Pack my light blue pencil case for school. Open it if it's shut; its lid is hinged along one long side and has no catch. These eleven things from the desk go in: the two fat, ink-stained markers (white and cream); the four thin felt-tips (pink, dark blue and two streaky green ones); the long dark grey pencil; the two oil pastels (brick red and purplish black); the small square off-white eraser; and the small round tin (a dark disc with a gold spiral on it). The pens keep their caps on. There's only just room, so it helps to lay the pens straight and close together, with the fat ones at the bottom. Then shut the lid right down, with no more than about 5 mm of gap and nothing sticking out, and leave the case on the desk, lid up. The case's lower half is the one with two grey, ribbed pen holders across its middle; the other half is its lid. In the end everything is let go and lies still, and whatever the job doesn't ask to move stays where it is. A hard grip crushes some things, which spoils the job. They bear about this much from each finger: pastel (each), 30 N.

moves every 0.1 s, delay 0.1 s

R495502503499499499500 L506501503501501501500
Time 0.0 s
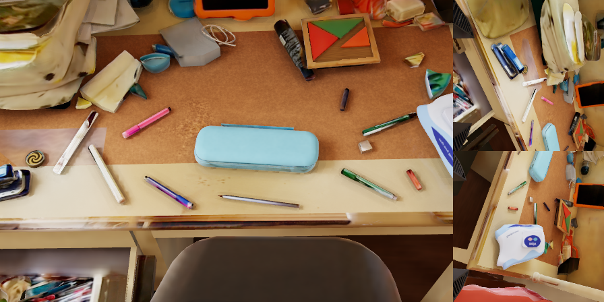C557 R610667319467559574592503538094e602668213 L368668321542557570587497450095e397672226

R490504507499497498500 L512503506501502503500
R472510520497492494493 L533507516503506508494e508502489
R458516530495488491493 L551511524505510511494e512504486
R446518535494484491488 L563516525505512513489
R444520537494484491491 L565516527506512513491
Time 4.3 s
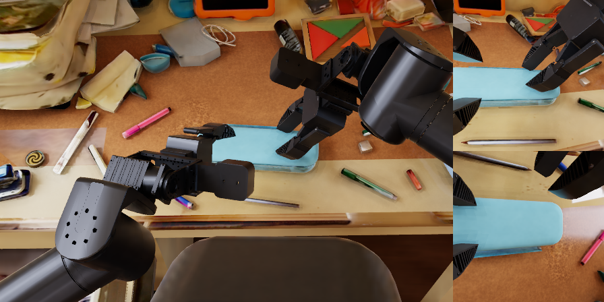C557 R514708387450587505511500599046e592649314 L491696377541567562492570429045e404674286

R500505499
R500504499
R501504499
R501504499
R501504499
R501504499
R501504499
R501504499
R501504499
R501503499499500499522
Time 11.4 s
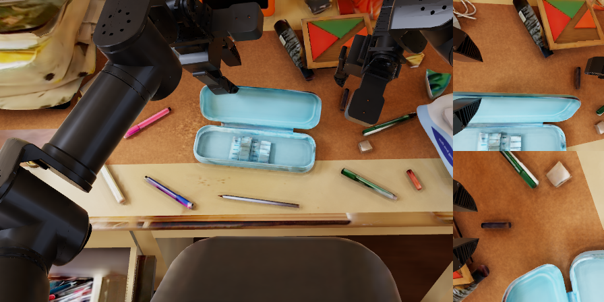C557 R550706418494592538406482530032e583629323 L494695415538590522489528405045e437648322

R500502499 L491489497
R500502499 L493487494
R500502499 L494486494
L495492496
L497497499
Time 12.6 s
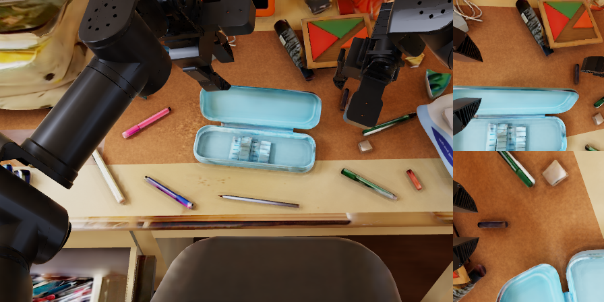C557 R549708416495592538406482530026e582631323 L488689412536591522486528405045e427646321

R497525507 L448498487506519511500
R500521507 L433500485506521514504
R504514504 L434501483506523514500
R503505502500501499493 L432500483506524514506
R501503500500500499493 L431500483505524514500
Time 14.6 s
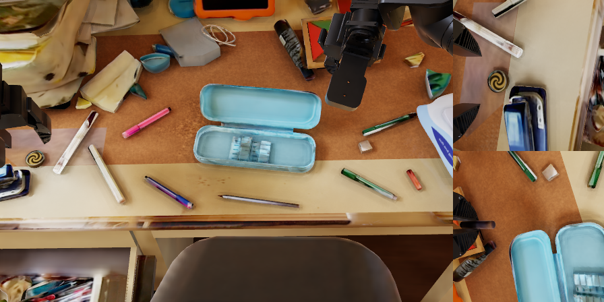C557 R535689407500593536404491525009e585625323 L398706390497598517401499487059e402627314

R446499456498493494500 L500502499e498495499
R451500461498493495500 Le497493499
R458503466499494496500 L496500499
R477515480500497497500
R489524491
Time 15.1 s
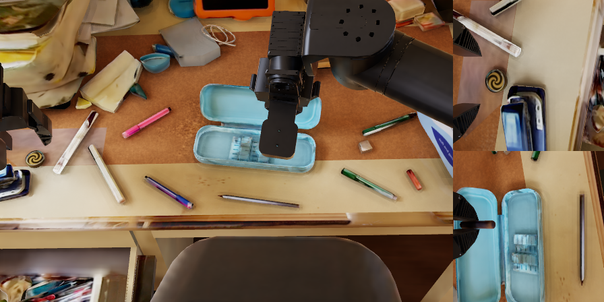C557 R514690391505594534401499516009e581630324 L398707390497598517401499487059e402626314

R499531497
R499533498
R501532499
R501530500
R501520500 Le499493499
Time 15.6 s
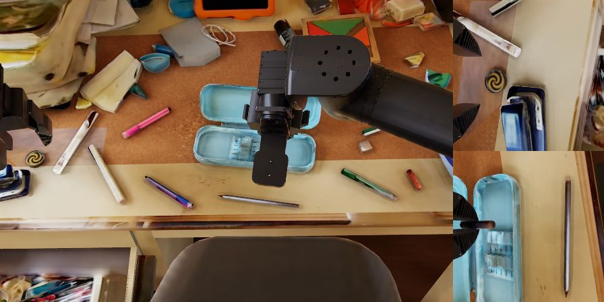C557 R512705389505594534401500515009e580636323 L398707390497598517401499487059e402626314

R501511499e499509498 Le498492499
R500503501 L495499499
hold
hold
hold
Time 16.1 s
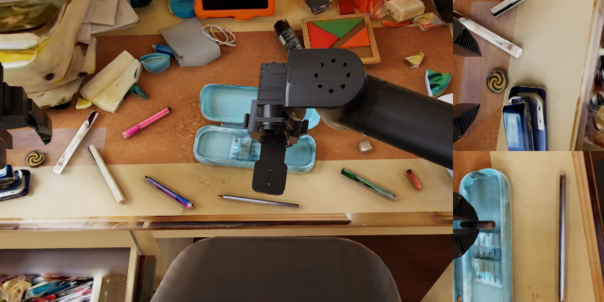C557 R513710389506594534401500516009e579639323 L398706390497598517401499487059e401624314

hold
hold
hold
hold
hold
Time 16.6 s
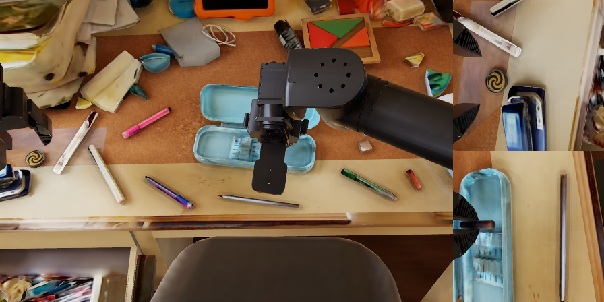C557 R513710389506594534401500516009e579639323 L398706390497598517401499487059e401624313

L500505499
L500509498
L500516496500500500492
L500519496500500500492
L499518495499500500494
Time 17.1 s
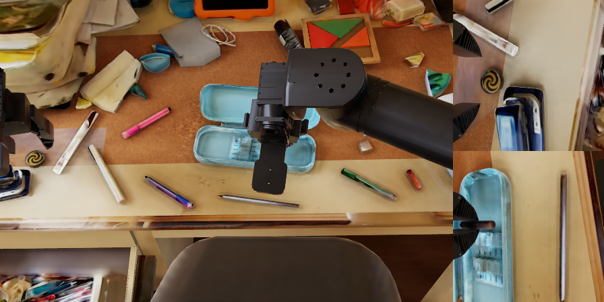C557 R513710389506594534401500516009e579639323 L398710390497598518401500487056e400626313

L499515496
L499512497
L499510497
L499508498
L499507498
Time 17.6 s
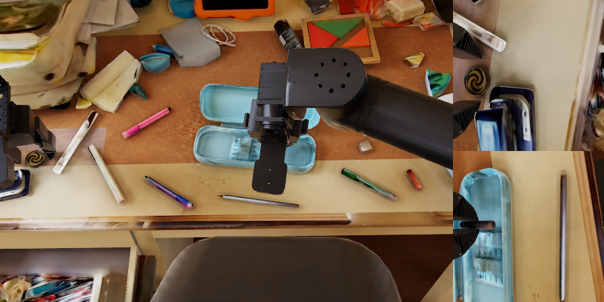C557 R513710389506594534401500516009e579639323 L398717388497598518401500487052e399629312

L500506499
L500505499
L500504499
L500504499
L499504499
L500504498
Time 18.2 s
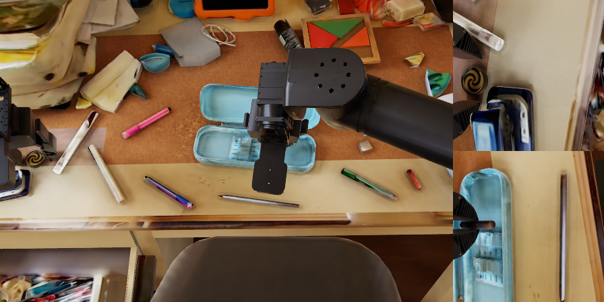C557 R513710389506594534401500516009e579639323 L398717389498598518401500487053e399629312

L500504498
L500504498
L500504498
L500504498
R502502502499499500500 L500501497499500500475
R503505504499498500500 L500497496499500500475
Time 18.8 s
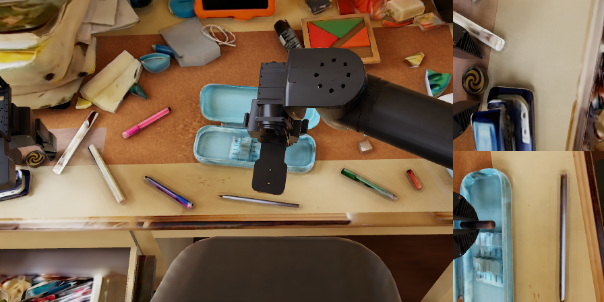C557 R513710389505594534401500515009e579639323 L398717389497598518401500486051e399629312

R502511504 L501497497499500500480
R501516501 L502499498499500500491
R500515498 L501493499500500500494
R500511498 L500486500500500500494
R499506499500500500505 L502469501500501500494
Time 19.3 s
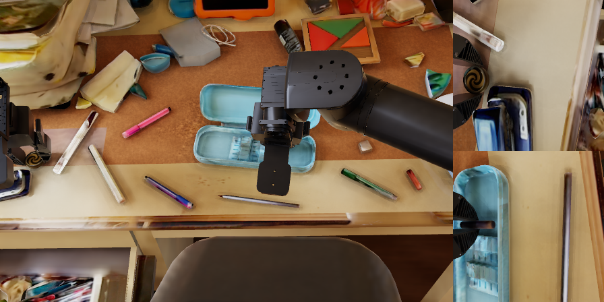C557 R513714391505594534401500514009e578640323 L398714387498599517401500486034e399628311

R500505499500500500505 L505457501500501500504
R500497498 L526466505501502500500
R500489498 L545483505501504500500
R501470499 L564496504500507500500
R501454500 L571500505500507500500
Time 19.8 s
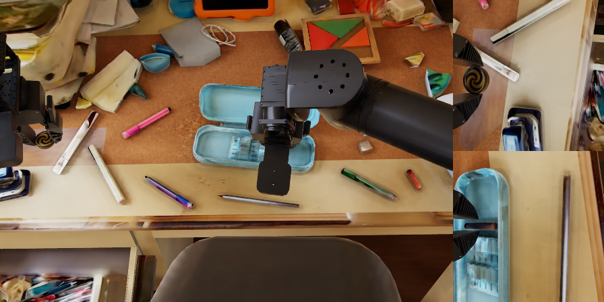C557 R514711390506594533401501514013e579639323 L411701389498598517401500490034e400624312

R519462503498493500508 L576502505500507500500
R538478503495487500508 L574503504499507501500
R563492505492485499517 L574503503499508500500
R572498504491481499514e516486496 L574502504500507500500
R572501505492483499518e508489498 L573501504500507501500
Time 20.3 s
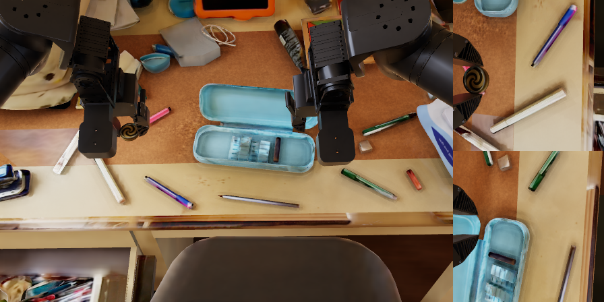C557 R532699390499597525400501491026e586629322 L450701392501598518400500502034e413627320

R562503504493486501512 L574501504500507500500e551510517
R537511503496492500509 L566502504500506500500e552509514
R515520501498498500500 L562505503499505499500
R501521498 L537514502500503500500
R501516498 L515522501
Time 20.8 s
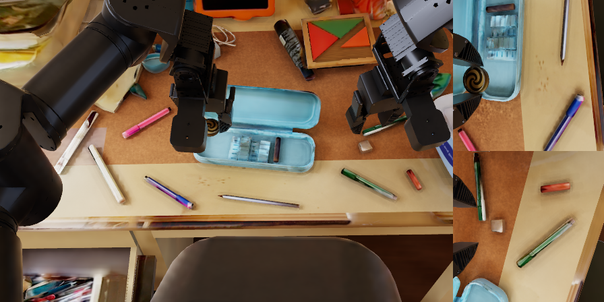C557 R553704392496598517404500473042e588626322 L484702394503598518401500513034e436630327

R499508499e500496500 L501522500
R499504498e501493500 L502515498
L500507500
L500503499
hold
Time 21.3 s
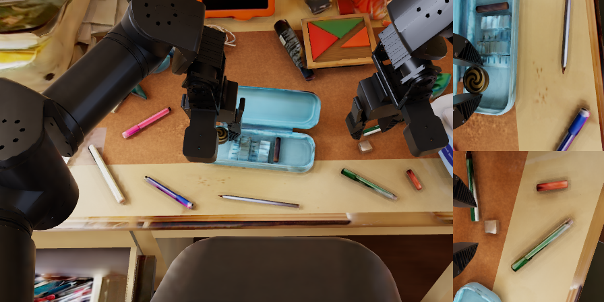C557 R553707391496598517404500473042e588626322 L486709394502598518401500513034e439632327

hold
hold
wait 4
R501504495500500500492 L497503501500501500500
R502508491500500500492 L494505502500502500500
R501520495500499500494 L495511501
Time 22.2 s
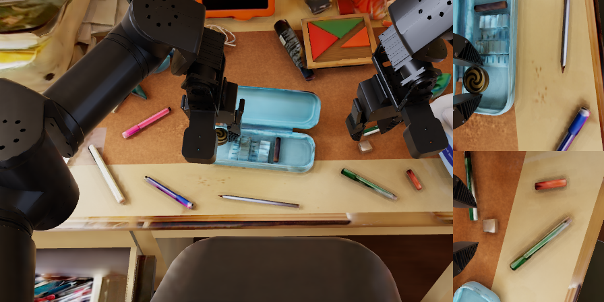C557 R554708390496598517404500473037e589627322 L485711394503598518401500514034e440633327

R498528501 L499515500
R498523501 L501514499
R500515500 L500509499
R500507501499501500492 L500504500500500500514
R500504500499500500492 L500502500500501500505
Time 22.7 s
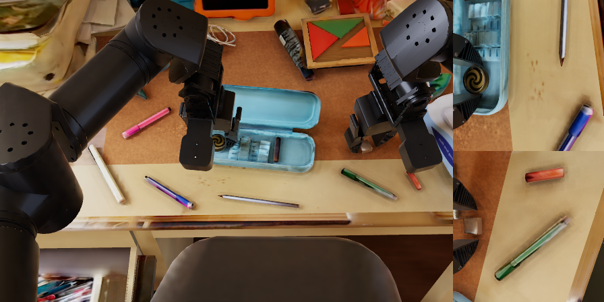C557 R553717390495598517404499472033e589630321 L484716394502598518401500515036e440633327

R501503499500500499480 L501495500
R501503499500500499484 L500489500
R502502499500500499489 L497475500499499500500
R504502499500500499495 L492465499499497499500
R504497499500500499495e501493501 L473473497496490497500
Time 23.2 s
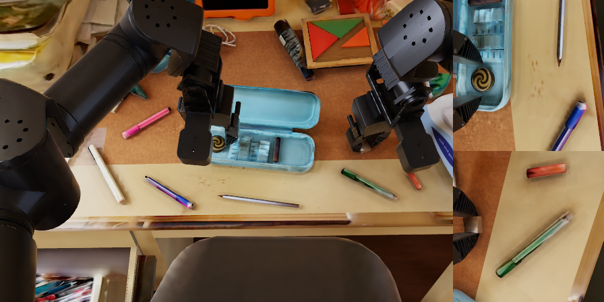C557 R552717391494598517404499472019e588630322 L483709393502599516401500514040e438632327

R503492499499500499495e501490501 L456487492492485496500
R502475500500500499505 L441498488490480497500
R499461501 L438501485489478497500
R484466501501507500500 L436502484488478497500
R469477499500513500500 L436501485488478498500
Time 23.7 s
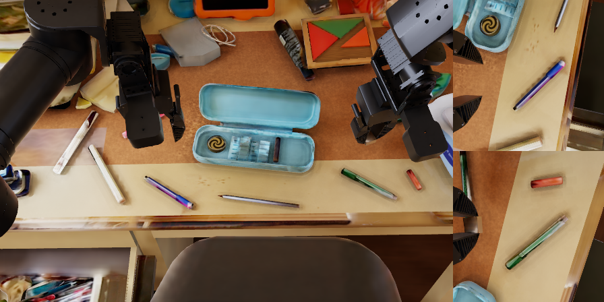C557 R551704390496598517403500478019e588626322 L455704386506600498403506477040e419633322

R451493493499518500500 L439502486489478500500e476508487
R441500491500522500500 L443504487489480500500e482507490
R444508488499518500500 L465506491493487499500
R453509490500515500500 L479506496497493501500
R473515494500509500500e488520501 L493504498
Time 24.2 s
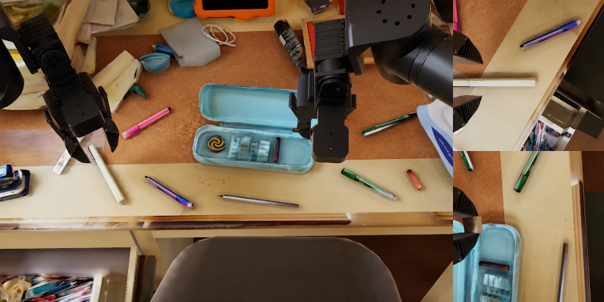C557 R526703388503598518401501513019e584630323 L432705381509599486413500450040e410636318

R488522495e492519499 L497502499
R499519499
R499511500
R499505500 Le500494502
R500503500 Le500494502
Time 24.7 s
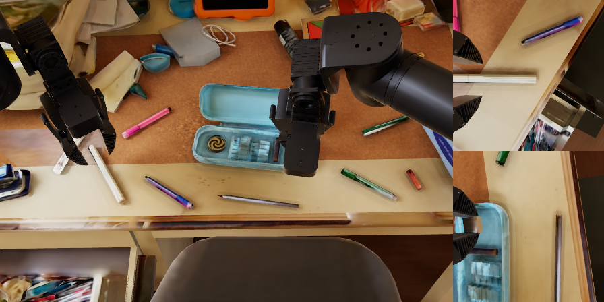C557 R522710387503598517401500515019e581635323 L431706381509598485414500450040e410636318

L498499501
hold
hold
hold
hold
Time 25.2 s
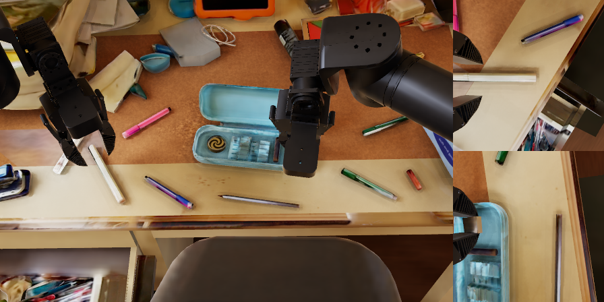C557 R522710387503598517401500515019e581635323 L431706381508599485413499450040e410635318

hold
hold
hold
R500502501
R499504503
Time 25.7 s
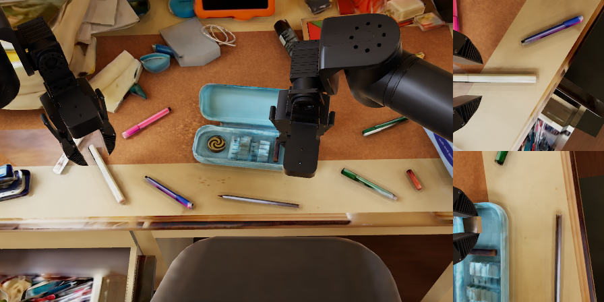C557 R522710387503598517401500515019e581636323 L431706381508599485414500450040e410634318

R500510502
R500514501
R501512499
R500507499
R500503500500499500514
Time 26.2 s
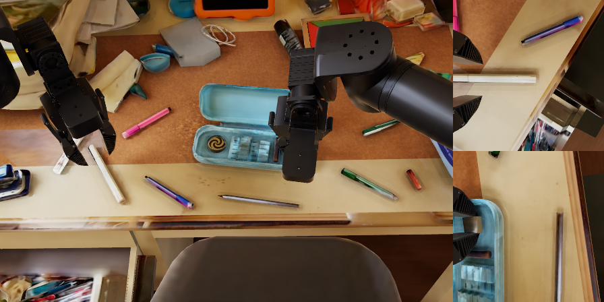C557 R522715387503598517401500515019e579637323 L431706381508599485414500450040e410634318

R501502500500499500505
R501494501
R501486501
R512477498499497499500
R522472495498494499500
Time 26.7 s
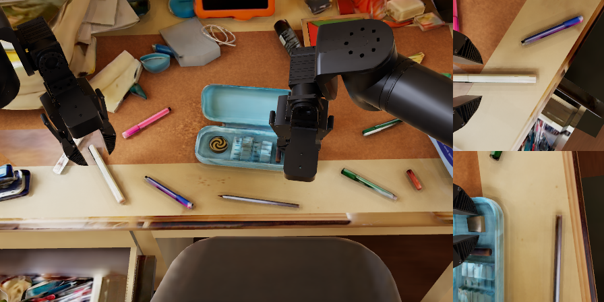C557 R523713387503599516401501512024e580636323 L431706381508599485414500450040e410634318

R544481491497489497500
R558492486496485496500
R567498483495484496505e528496489
R568498483494483496505e523497490
R563498484494484497506
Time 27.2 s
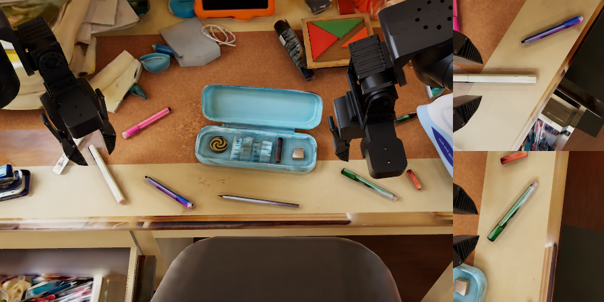C557 R553708378506599508402508482027e593631319 L431706381508599485414500450040e410634318

R560498485494485497500
R539496492496491499500
R520496497499496500500
R506497499
R502499500e502494500
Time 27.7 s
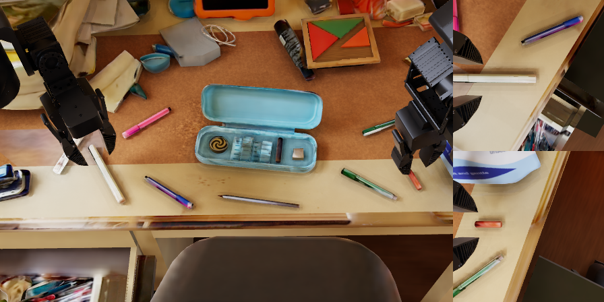C557 R571707373509600503406509467030e598629317 L431706381508599485414500450040e410634318

Re500493501
R502498502
R501498501
R500498501
hold
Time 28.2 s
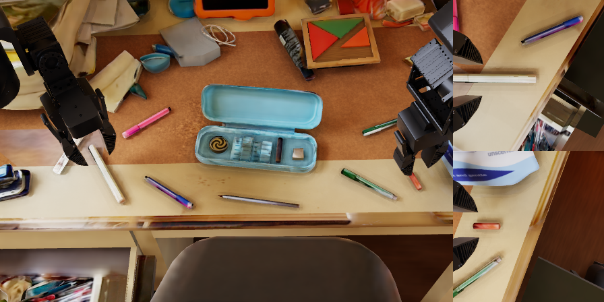C557 R571708373508600503406509466030e598628317 L431706381508599485414500450040e410634318

hold
hold
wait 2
R501504496500500500492
R502508492500500500492
R504520494499500500494
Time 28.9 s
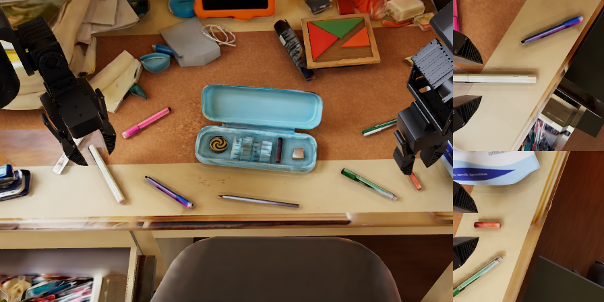C557 R571708372508600504406509467025e599628316 L431706381508599485414500450040e410634318

R503529498e499506500
R500523498e498501501
R502513499
R501505501500500499493
R500503500500500499493
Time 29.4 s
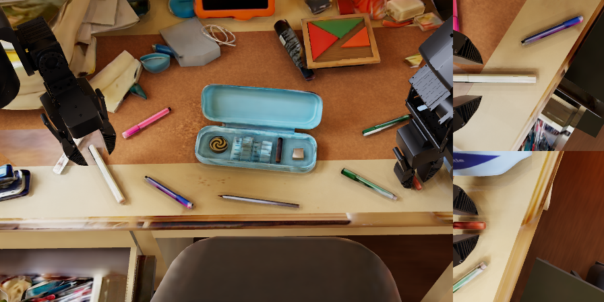C557 R572717371508600503406508467022e600630316 L431706381508599485414500450040e410634318

R501503499500500499486
R502503499500500499488e501491501
R502503499500500499492e501489501
R505502499
R504496499
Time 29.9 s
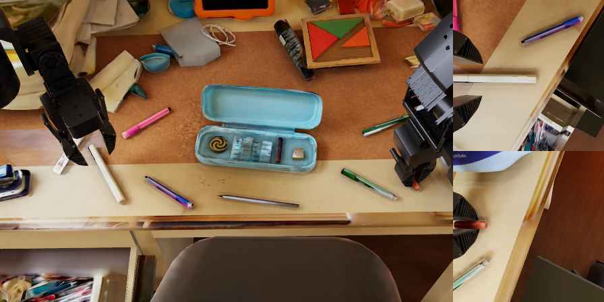C557 R571717371507600503406508466009e600627316 L431706381508599485414500450040e410634318

R504490499
R494479502500502501500
R485471505500504501500e495480505
R465481511501509503500e484486510
R450493516501513504500
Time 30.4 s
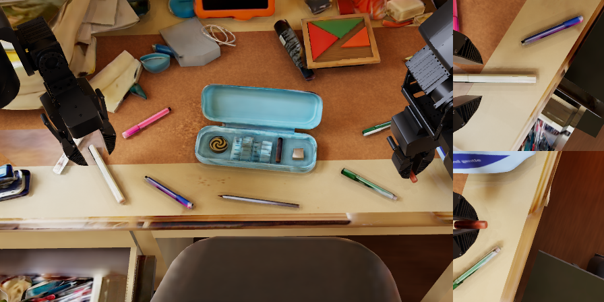C557 R566708373505600503404506472009e598623317 L431706381508599485414500450040e410634318

R442502514499514504500
R439502516499515504500
R437503515499515505500
R438503514499515505500e466518510
R444505513499513505500e466520507
